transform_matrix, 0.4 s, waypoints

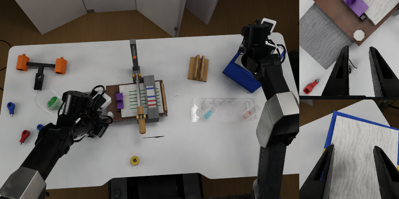R 577 -396 150, 61 -52 -60, -53 -83 18, 50. L 346 173 134, 38 -33 -86, -67 -74 -1, 30. Camera 159 29 895, 30 -2 -95, -6 -100 0
right matrix: 0.595 -0.526 0.608 0.577 -0.209 -0.831 -0.515 -0.396 0.776 0.179 -0.604 0.150; gripper: 0.050
left matrix: 0.638 -0.671 0.377 0.346 -0.583 -0.741 -0.333 0.173 0.503 -0.007 -0.864 0.134; gripper: 0.030

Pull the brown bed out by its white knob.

right matrix: 0.598 -0.524 0.606 0.577 -0.209 -0.832 -0.513 -0.395 0.773 0.180 -0.608 0.149; gripper: 0.080
left matrix: 0.645 -0.666 0.373 0.357 -0.571 -0.746 -0.343 0.159 0.507 0.008 -0.862 0.101; gripper: 0.044
